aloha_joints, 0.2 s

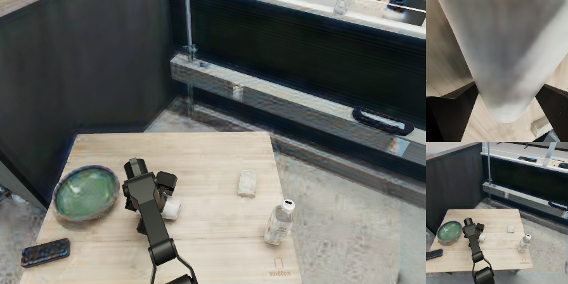R joints 21 142 129 -64 16 -49, 513 143 41, 30 -18 -94, 88 -33 34, 70. Camera 99 37 841, 65 -6 -76, -7 -100 3
[0.363, 2.477, 2.245, -1.117, 0.280, -0.864, 0.81]

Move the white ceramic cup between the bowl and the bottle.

[0.363, 2.466, 2.242, -1.125, 0.280, -0.864, 0.35]
